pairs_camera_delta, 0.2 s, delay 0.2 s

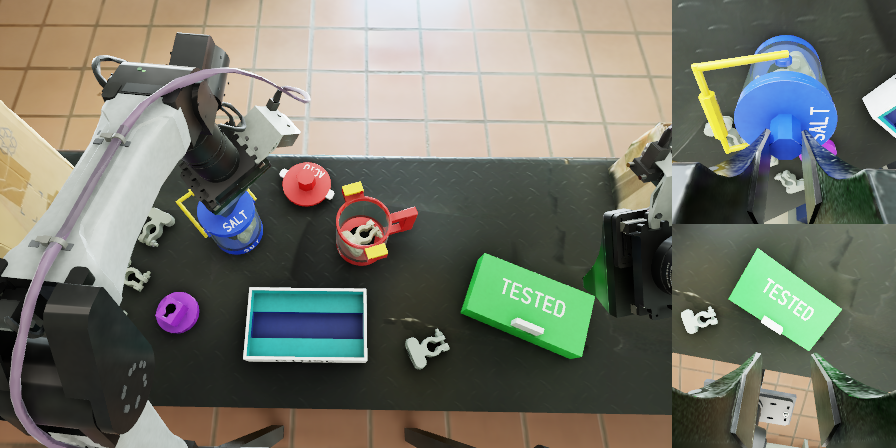R 301 57 479, -10 -15 98, 98 -17 7, 40. L -165 -33 643, 14 27 95, 63 72 -29, 24. Camera 702, 0 -38 -93

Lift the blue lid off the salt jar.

R: position x=+0 y=+0 z=+0 rotation rx=+0.1 ry=+0.0 rz=+0.0 grip=-1 | L: position x=-1 y=-12 z=-35 rotation rx=-0.7 ry=-0.1 rz=+0.3 grip=-24
